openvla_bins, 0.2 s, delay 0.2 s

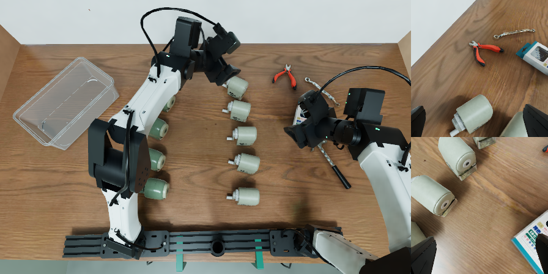R 266 -41 672, -38 -21 90, 81 -55 21, 80. L 74 -226 696, 77 -20 61, 45 84 -30, 80. Camera 795, -1 -35 -94

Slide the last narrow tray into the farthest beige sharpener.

128 124 124 132 129 128 220 92 154 123 122 119 116 222
